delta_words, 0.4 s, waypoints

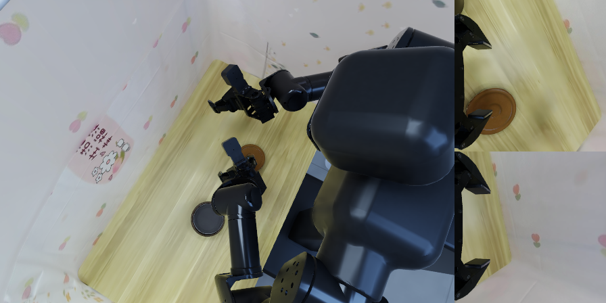R -30 899 483, -59 59 54, 67 0 74, 106. L 24 1026 247, -23 88 41, 86 -1 50, 102. Camera 1087, 0 96 28, 100 0 0

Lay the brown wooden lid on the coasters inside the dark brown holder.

R right 8 up 11 away 46 tipaway 1 cw 7 open 1 L right 23 down 14 away 43 tipnear 2 cw 7 tipright 1 open 4
